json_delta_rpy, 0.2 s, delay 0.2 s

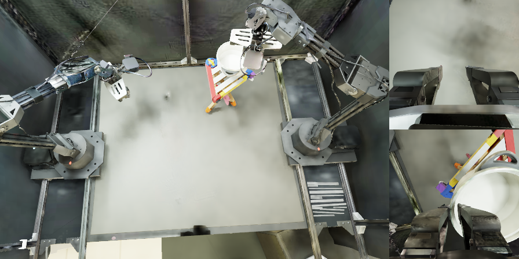R 214 -204 321, 0 -1 -100, 25 97 -1, 8. L 213 257 147, 11 -23 -97, -89 -46 1, 30. Camera -283 1 1022, 34 -1 -94, -5 -100 -1

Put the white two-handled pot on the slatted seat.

{"right": {"position": {"x": -1.3, "y": 3.7, "z": -4.1}, "grip": 0.00}, "left": {"grip": 0.45}}
